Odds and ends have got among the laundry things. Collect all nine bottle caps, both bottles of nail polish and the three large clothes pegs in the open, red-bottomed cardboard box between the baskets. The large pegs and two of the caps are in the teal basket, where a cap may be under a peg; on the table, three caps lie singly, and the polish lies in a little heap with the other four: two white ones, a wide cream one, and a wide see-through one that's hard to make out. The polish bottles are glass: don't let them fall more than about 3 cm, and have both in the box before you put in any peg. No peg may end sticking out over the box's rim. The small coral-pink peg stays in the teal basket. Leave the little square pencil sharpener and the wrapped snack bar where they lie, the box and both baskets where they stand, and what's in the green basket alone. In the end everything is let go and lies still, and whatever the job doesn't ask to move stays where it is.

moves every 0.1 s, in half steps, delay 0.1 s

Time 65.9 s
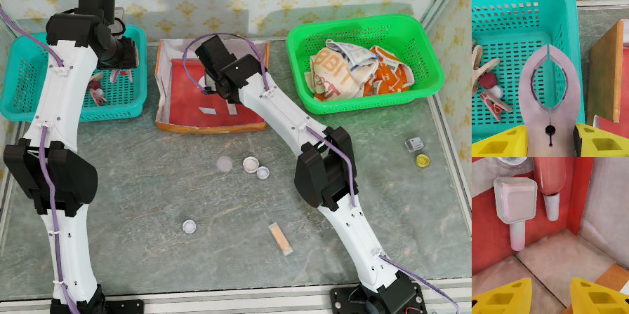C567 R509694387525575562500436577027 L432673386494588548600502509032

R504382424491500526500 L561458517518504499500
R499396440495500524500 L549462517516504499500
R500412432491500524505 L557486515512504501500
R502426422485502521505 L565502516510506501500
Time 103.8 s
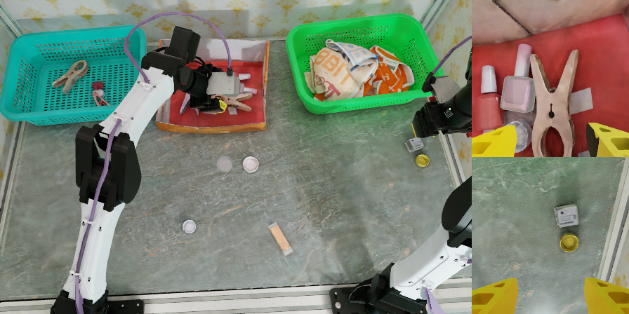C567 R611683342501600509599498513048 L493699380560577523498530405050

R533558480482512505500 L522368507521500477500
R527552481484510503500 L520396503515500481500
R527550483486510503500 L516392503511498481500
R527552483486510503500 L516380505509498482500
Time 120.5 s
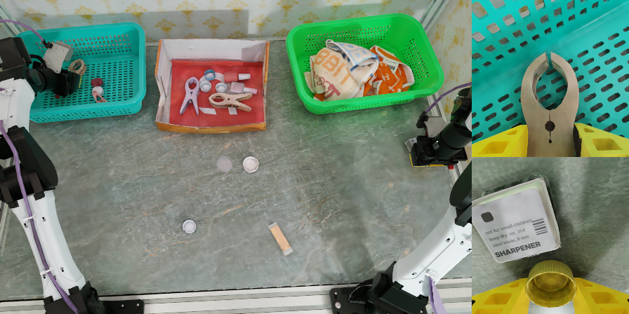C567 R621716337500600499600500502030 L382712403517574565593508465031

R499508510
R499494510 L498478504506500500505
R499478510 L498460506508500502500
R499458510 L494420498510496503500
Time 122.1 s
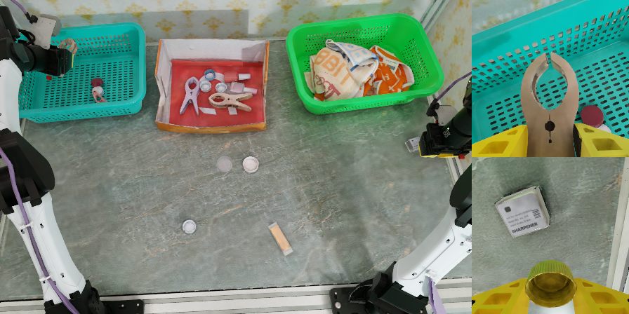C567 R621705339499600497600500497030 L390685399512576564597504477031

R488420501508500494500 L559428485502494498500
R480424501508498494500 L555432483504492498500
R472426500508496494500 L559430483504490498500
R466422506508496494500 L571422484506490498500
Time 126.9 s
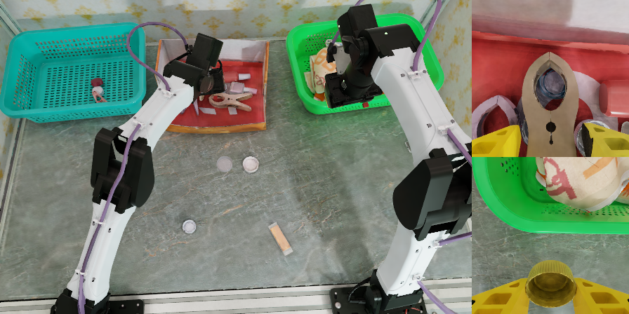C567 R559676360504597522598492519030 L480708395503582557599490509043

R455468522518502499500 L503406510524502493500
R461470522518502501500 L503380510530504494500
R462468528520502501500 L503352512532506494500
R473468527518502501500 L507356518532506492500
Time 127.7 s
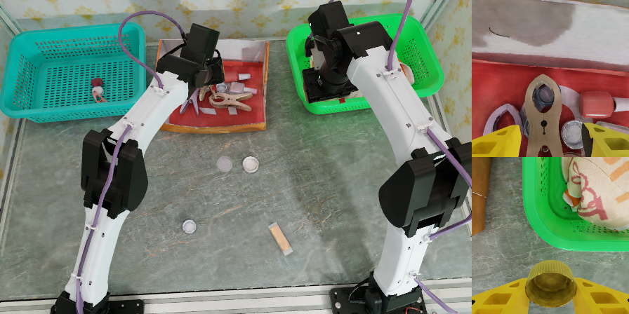C567 R549675362503596527598492519030 L480696396506577563599486507043

R432464540528502508500 L492356500518510499500
R423462544530502508500 L488354497516510501500
R413460547532502510500 L466372494512508501500
R413460549531504512500 L446392491508506502500
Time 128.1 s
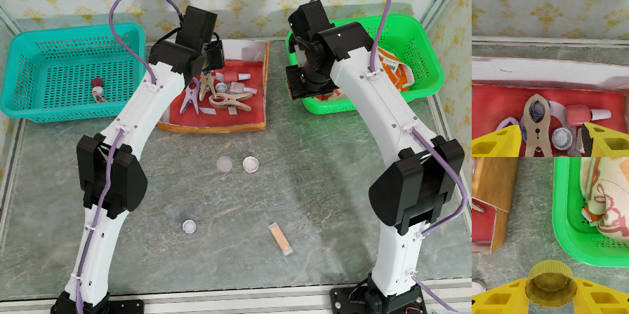C567 R538674366500594533598493520030 L481680398509572569599485503043

R413460549531504514500 L424414490504502506500
R432462542529504512500 L428416492506502504500
R432464542529504512500 L424410494510500503505
R425462546529506514500 L422412494510502503505
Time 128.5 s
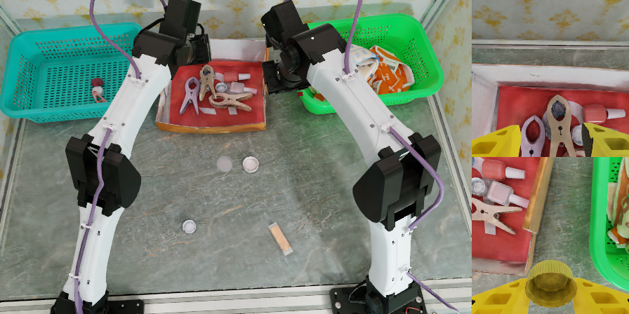C567 R526674370495591540598496519030 L472677398506575566599488505044

R413462551531506516500 L412416491510502503500
R425464544527504516500 L424428490510502503500
R430468538525504513500 L420446490506500502506
R432466540525506513500 L422452494504502502506
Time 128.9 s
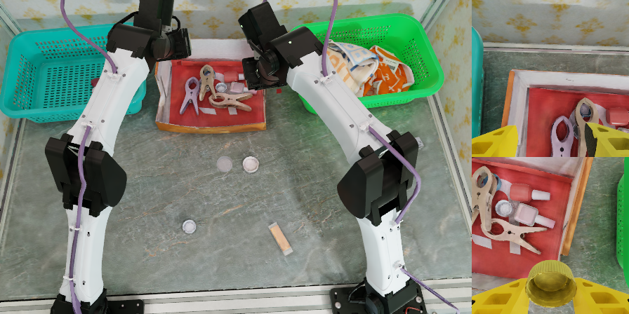C567 R515674374492588546598500519030 L461674398503575566599489508048

R423468546525506515500 L416456495504502504500
R434468536521504513500 L430454492504502504500
R444480531519504511500 L426460492504502504500
R452488527517506511500 L427468488502502504500
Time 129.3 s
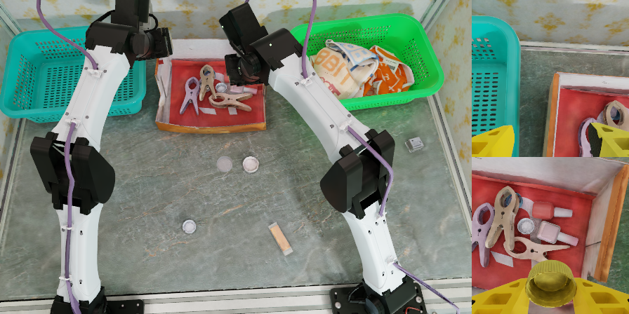C567 R505676378487585551598504518030 L447675399499577564599491512053

R448494529519508511500 L419474488500502504500
R452490529519506511500 L431466488
R463490524519506511500 L426466490504502502500
R477488523519506511500 L426476490502502502500
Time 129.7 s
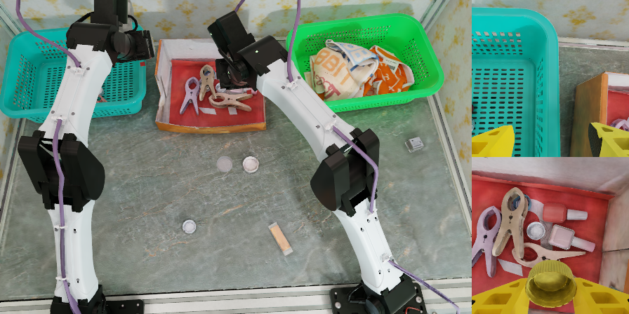C567 R500681380487585552599505516030 L437678399497580560599493514053

R485492521519508511500 L422480492502502502500
R489480517518506509500 L434474492
R487480517516508509500 L434486492502502504500
R487490519514510509500 L436496493500502502500
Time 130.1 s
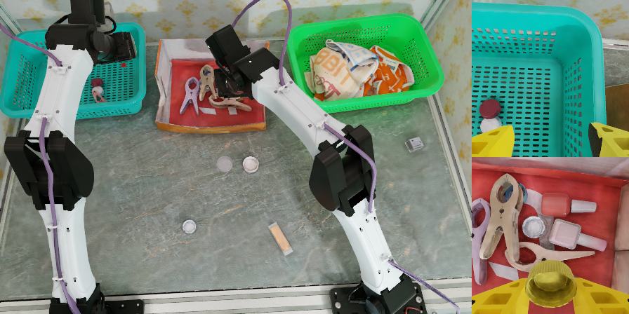C567 R498690380488585551599506513030 L424680398494581558598494518053

R489520515508512504500 L432502494500502502500
R491522512506510502500 L446504495
R491540510500510498500 L448512497498502502500
R492550508498508496500 L458520498
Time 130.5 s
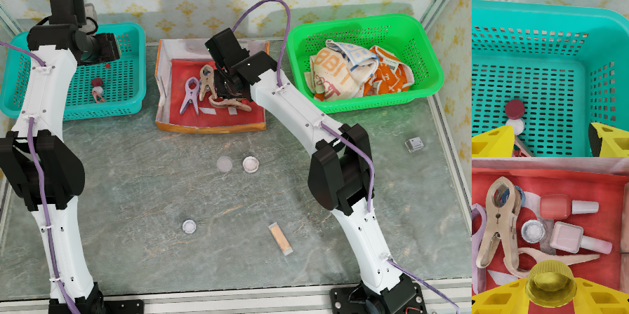C567 R498694381489585551599508509030 L414680398492581558598495521053

R492550508496508496500 L462526500498504502500
R491532510500506496500 L468524500
R489508509502504498500 L466524502498502502500
R492496508504504498500 L468526504
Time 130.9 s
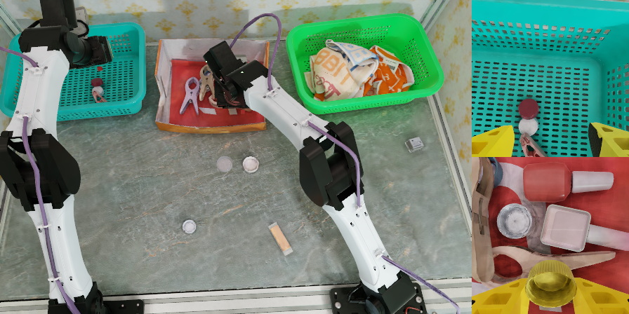C567 R498707381493589545600505505030 L409683397491582556598496522053

R494492506504502496500 L472524506
R496496502 L474512507502504500500
R496494502502500496500 L480502507
R496494502 L482506507
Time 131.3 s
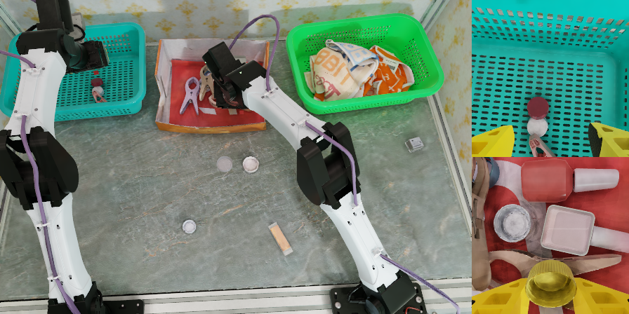C567 R498708381494589545600505504030 L405687397490584553597496523053

R496494502 L483506509504504500500
R498494500 L483506509506504500500
R498494498 L481510509506504502500
R498494498 L483506509506504502500
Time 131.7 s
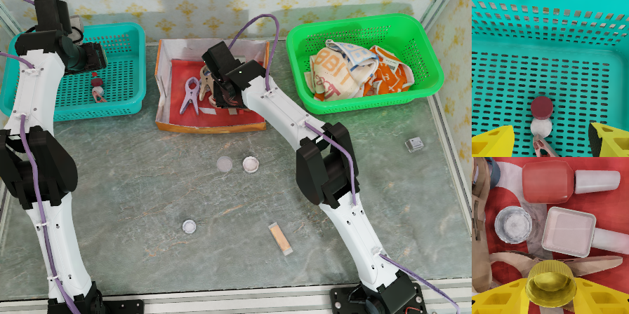C567 R498708382494589545600505504030 L404689396490585552597496524053

R498494498 L485502509506504502500
R498494498 L489496511506504500500
R498494498 L489496511506504500500
R498494500 L489496511508504500500
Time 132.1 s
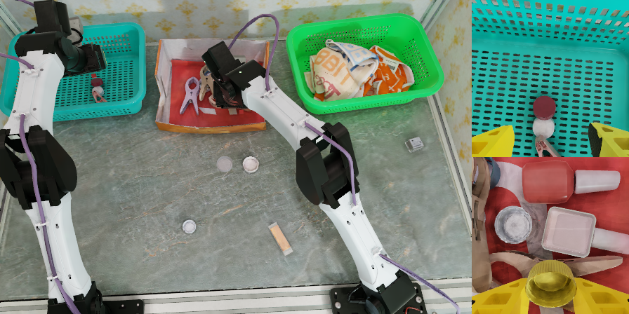C567 R498708382494589545600505504030 L403690396490585552597496524053

R498494500 L489490511508504502500
R498494500 L489486511508504502500
R498494500 L491486510508504502500
R498494500 L489486509508504502500
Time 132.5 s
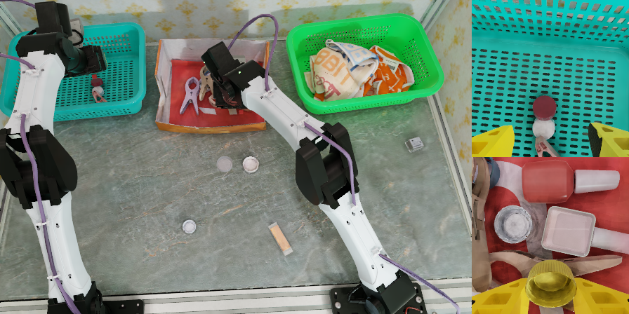C567 R498708382495589545600504504030 L403691396490585551597497524053

R498494500 L491486512508504502500
R498494500 L491486510508504502500
R498494500 L491486510508504502500
R498494502 L489486509508504502500
R498494502 L489486509508504502500
R498494504 L489486509508504502500
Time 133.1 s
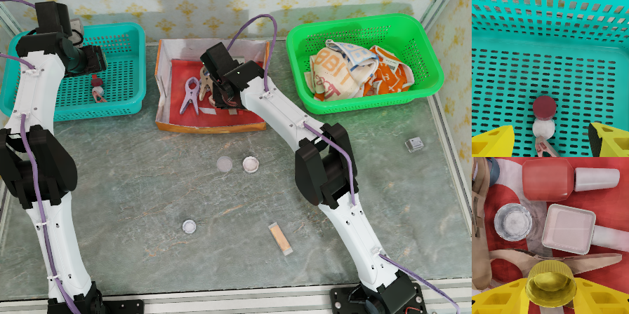C567 R498708381495589545600503504030 L403691396490585551597497524053

R498494504 L491486512508504502500
R498494504 L491486512508504502500
R498494504 L491486510508504500500
R498494504 L491486510508504500500
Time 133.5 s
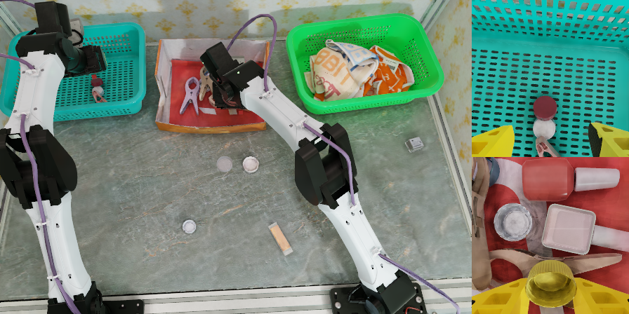C567 R498708381496589545600503504030 L403691396490585551597497524053

R498494504 L491486510508504500500
R498494504 L493486510508504500500
R498494504 L495486510508504500500
R498494504 L495486510508504500500
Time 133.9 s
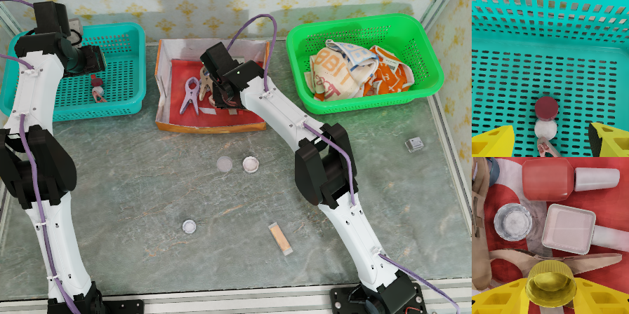C567 R498708381496589545600503504030 L403691396491585552597497523053

R498494502 L495486510508504500500
R498494502 L495488510508504500500
R498496502 L496488508508502500500
R498496502 L496490506506502500500
R500496504 L496490504
R500496504 L496486504
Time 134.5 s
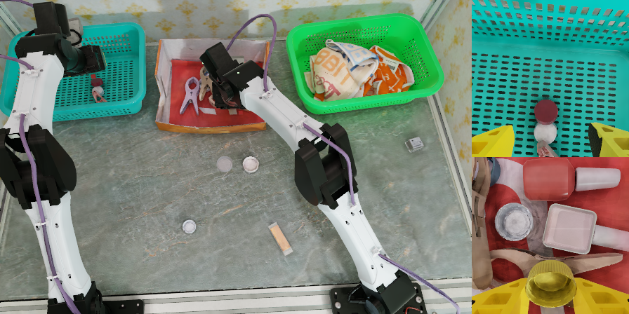C567 R498708381496589545600503504030 L402691397491585553597496523053

R500494504 L496486504
R500496504502500500514 L496494504
R500496504502500500513 L494502504502502500500
R496476506508500504509 L494510502
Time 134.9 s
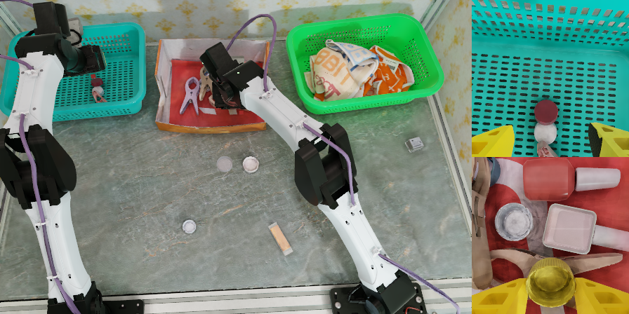C567 R498708381496589545600503504037 L402691397491584553597496523053

R494458506512500507500 L494516502500502500500
R492428504517496511500 L496524502498502500500
R490396501521494513500 L496524502
R490388501521492515500 L498526502
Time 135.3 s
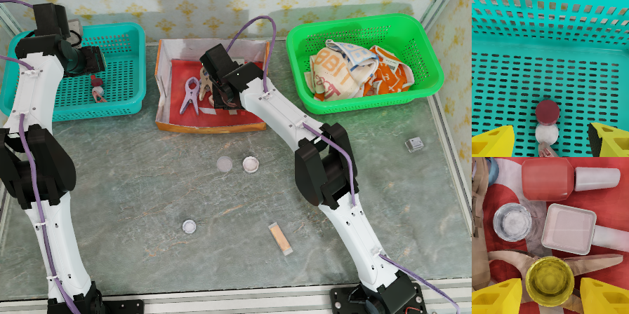C567 R498709381496589545600502504042 L402692397491585553597496523053

R486364503523486515500 L498522502
R488352499521480513500 L498518502
R490348493518476509500 L498512504
R490374491514478507500 L498512502
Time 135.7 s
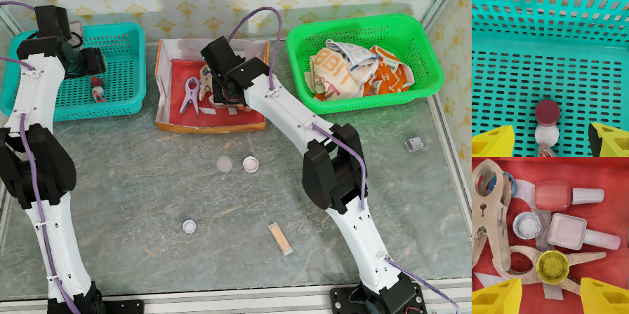C567 R498698380492586550600504508042 L402694397491585552597496523053

R495376474508474504500 L498514502
R502376456500468500500 L498514502
R512392431492462496511 L498514502
R517406413488460493511 L498514502
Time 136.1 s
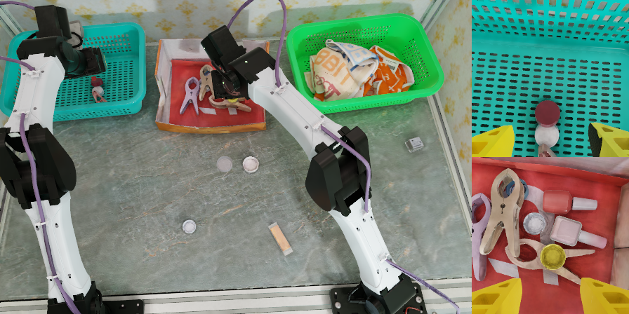C567 R498689378490587549599502517044 L402694397491585552597496523053

R519430415488464493507 L498514502
R519460411482462491509 L498514502
R521486409479462489509 L498514502
R518492423480466491505 L498512502
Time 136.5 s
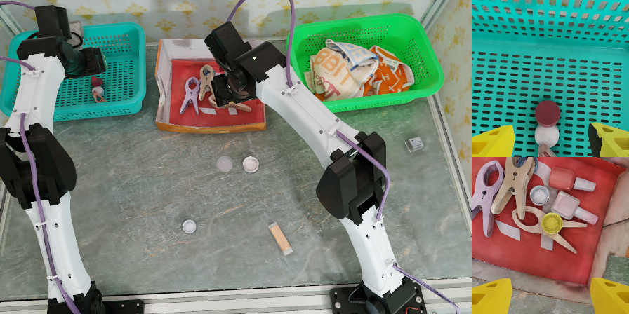C567 R501683368490591541595497530059 L402694397491585552597496523053

R520492419482466493506 L498512500
R519488417482464497506 L498510500
R518482421486466499500 L498510500
R514484423488464501500 L498506500
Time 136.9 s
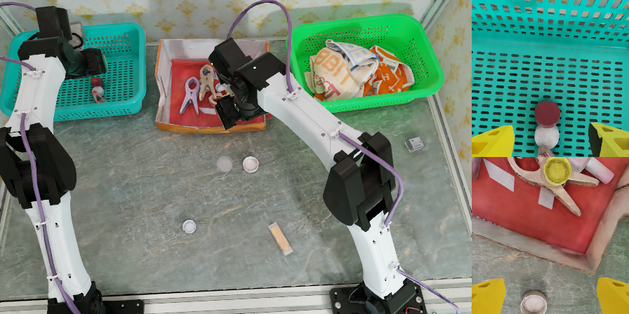C567 R505689357494596528590493543066 L402695397491585552597497522053

R514492419486464501500 L498506500
R512494427488466503500 L498506500
R510498432492468508500 L498506500
R507498438495470510500 L498506500
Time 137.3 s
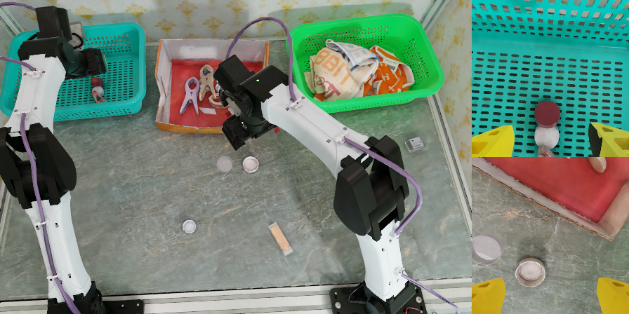C567 R509694346497598517583493555066 L402695397491585552597497522053

R505494442497472512500 L496506500
R494482464501478514500 L498504500
R487484477503482516500 L498504500
R487488485505486516500 L498504500
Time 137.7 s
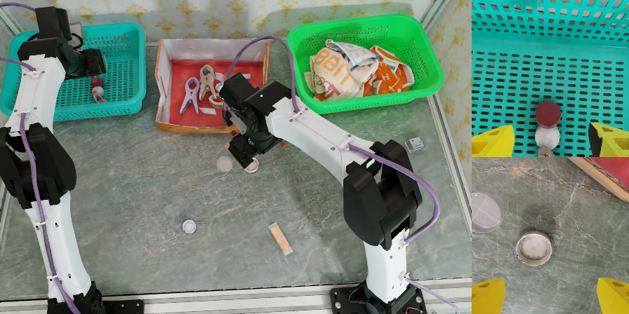C567 R512698338498599512578494563066 L402695397491585552597496522053

R491494483503488514500 L498504500
R491490485503490514500 L498504500
R489486487503490514500 L500504500
R489484487505490514500 L500504500
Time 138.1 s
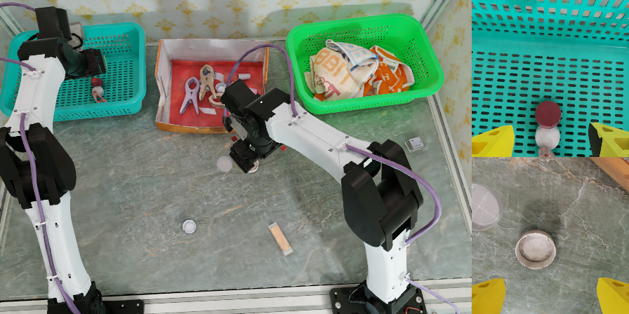C567 R513703337498599511576495565066 L402695397491585552597496522053

R489484485503490514500 L500504500
R489484485503490514500 L500504500
R489480489503492516500 L500504500
R488476491503492516500
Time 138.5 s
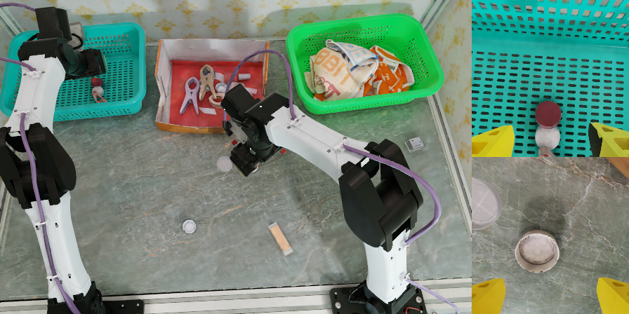C567 R513705336498599510575495566066 L402695397491585552597496522053

R488470491503492514500
R488468493505494514500
R490468491503494514500
R490468491503494514500
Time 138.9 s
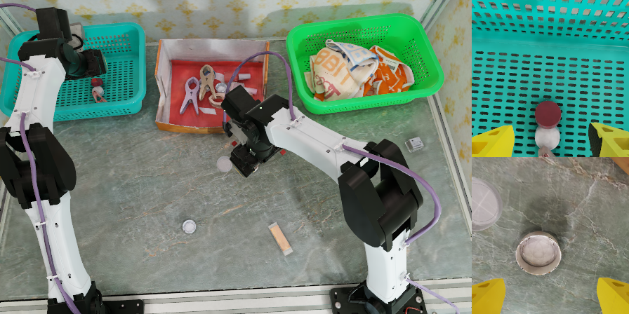C567 R513706336497599510574495567066 L402695397491585552597496522053

R491468489503494514500
R491468489503494514500
R491468489503494514500
R491468489503494514500
R490468491503494514500
R492468494503494512500
R492474496503494510500
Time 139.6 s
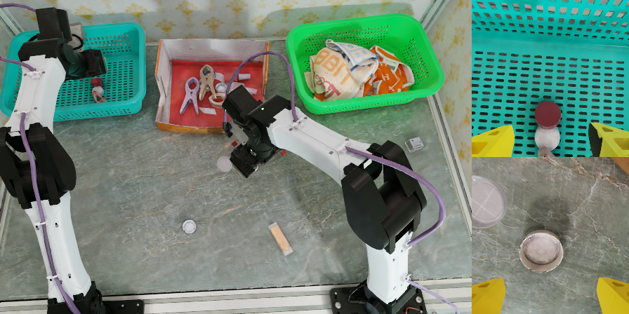C567 R512705335495599511574496567066 L402696397491585552598496522053

R494478496504496508500
R494478496504496508500
R494478496504496508500
R494478496504496508500
R494478496502496508500
R494478496502496508500
R494478496502496508500
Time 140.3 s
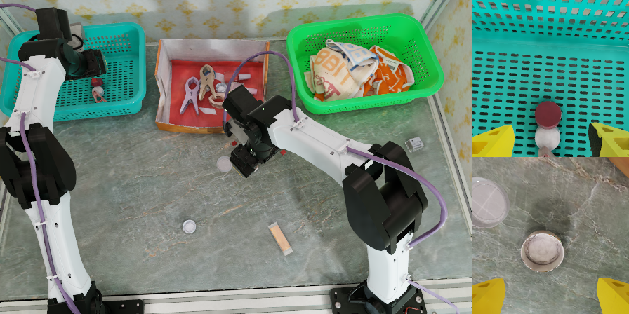C567 R512705335494599511574497568066 L402696397491585552598496522053

R496482496502498506500
R496482496502498506500
R496484496502498506500
R496484496502498506500
R496484496502498506500
R496484496502498506500
R490504497502498506500 L498520508496502502500
R486524501502498506500 L493540514492506504500
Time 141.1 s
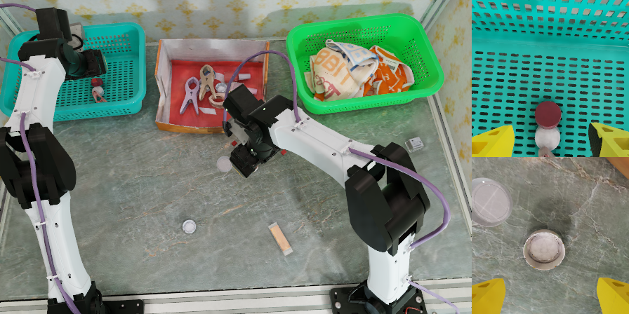C567 R512704335493599511573497568066 L402696397491585552598496522053

R486542501 L493552518492508506500
R486550503 L494556508488510505500
R488552503 L498544496488508503500
R492554504 L498528496492506502500
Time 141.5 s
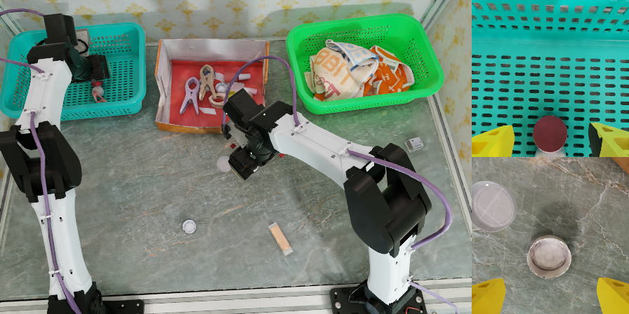C567 R511706335490599513573498568066 L401704400492586550598499519053

R496558502 L500520492492502502500
R498560498494500498500 L500518492492502500500
R498554498494500496500 L502516492492500500500
R500552498492500496500 L502516492492500500500
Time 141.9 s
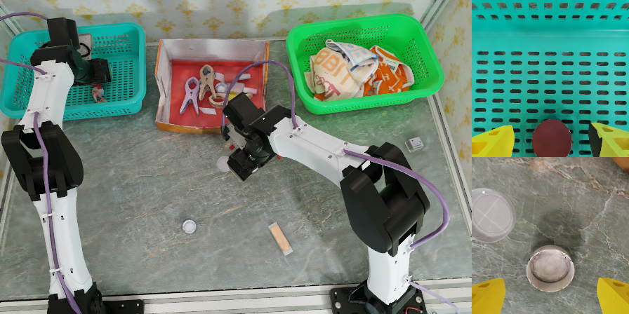C567 R510709335489598515573498568066 L401709400492587548599500517053

R500550498492500496500 L502512492492500500500
R502550496492500496500 L502508492494500500500
R502552494492500496500 L502512492494500500500
R502554494492500496500 L503516490492500500500
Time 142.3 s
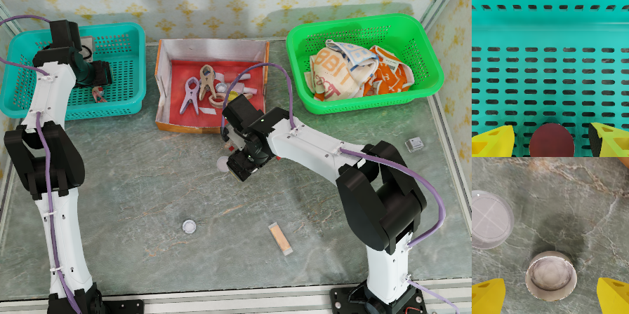C567 R509711336488598515573498569066 L401711400492588547599500517053

R502554494492500496500 L503518488492500500500
R504550494492500496500 L503516490492500500500
R504544494492500496500 L503512490492500500500
R504540494492500496500 L503508490494500500500
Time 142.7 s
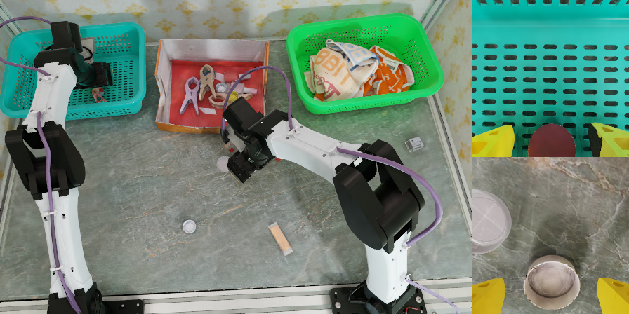C567 R509713336488598515573498569066 L401712400492588546599500517053

R504538494492500496500 L503506490
R504538494492500496500 L502500492
R504538494492500494500 L502500492
R504538494492500494500 L502500492
R504538494492500494500 L502500492
R506538494492500494500 L502500492
R506538494492500494500 L502500492
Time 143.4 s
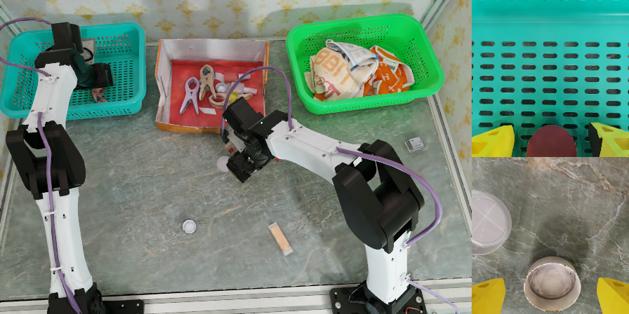C567 R509713336488598515573498569066 L401713400492589546599500517053

R504530494494500496500 L502500492
R502522498 L502500492
R502520498 L500500494
R502520498 L502498494
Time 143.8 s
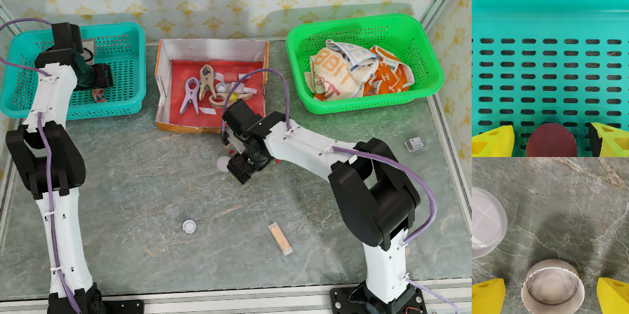C567 R509716335489598514573498569066 L401714399492589545599500517053

R502520496 L500498496
R502520496 L500498496
R504520496 L500498496
R504520496 L500498496
R504520496 L500498496
R504520496
R504520496
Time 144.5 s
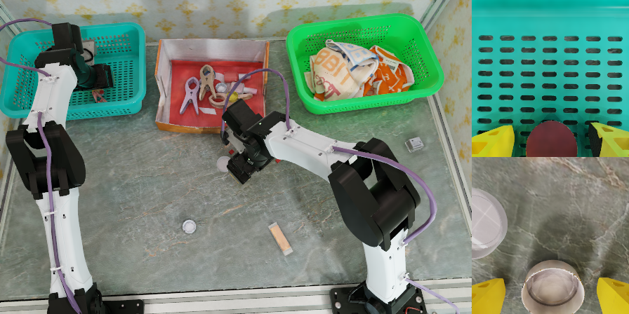C567 R509716336489598514573498569066 L401714399493589544599500517053

R504518496
R504516496
R504516496
R502516496
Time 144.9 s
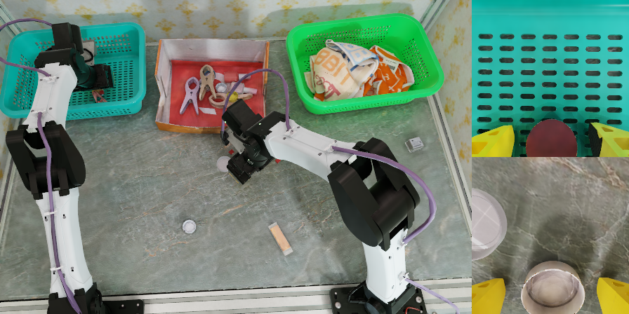C567 R509716336489598514573498569066 L401714399493590544599500517053

R504516496
R502516496
R502516496
R504516496496500498467 L500500500500500500470
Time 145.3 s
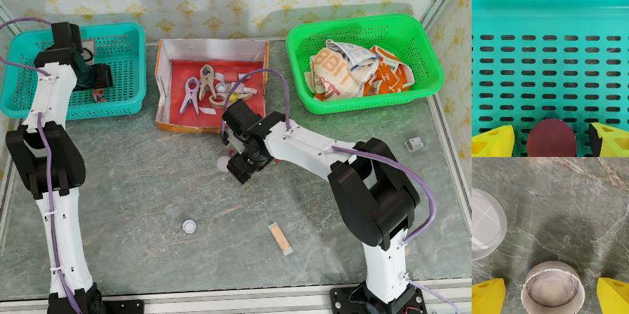C567 R509716336489598514573498569066 L401713399493590544599500517053

R504516496496500498467 L500500500500500500470
R506516496498500496481 L500500500500500500484
R508514496498500494494 L500500500500500500494
R510514497498500494494 L500500500500500500494
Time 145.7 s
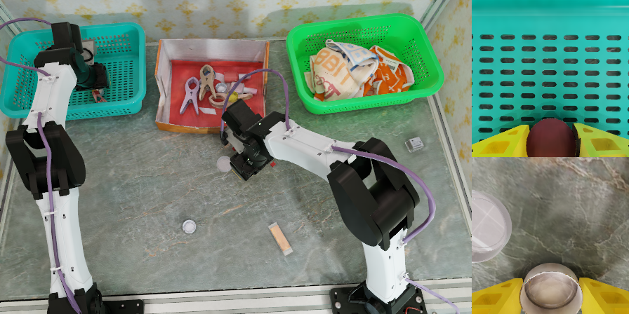C567 R508716335488598513573500569039 L401713399493590544599500517030

R510516497498500494494 L500500500500500500494
R508514496498500494504
R508514496 L500500500500500500504
R508516496 L500500500500500500490
R508516496
R508516496 L500500500500500500504
R508514496
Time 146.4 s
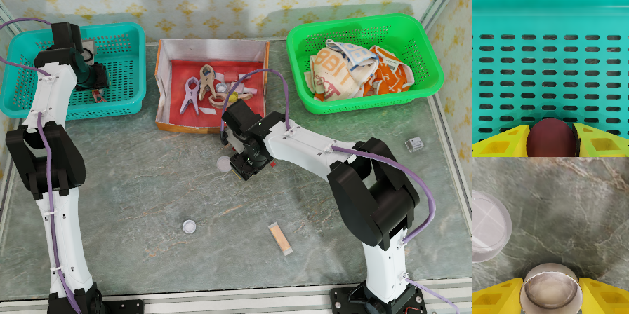C567 R508716335488598513573500569039 L401713399493590544599500517030

R508514496 L500480504504500500500
R508514496 L500462506508500502500
R508514496 L500434504514500503500
R508514496 L500404500520498503500
R508514496 L500388500524498503500
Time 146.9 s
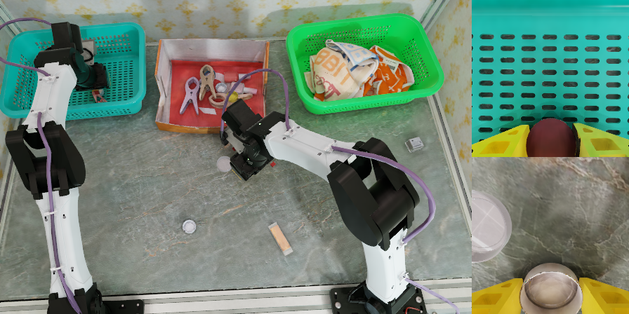C567 R508716335488598513573500569039 L401713398493590543599500517030

R508514496 L500360504528496504500
R508514496 L497344510532496504500
R508514496 L500342506530494502500
R508514496 L500376502522494501500
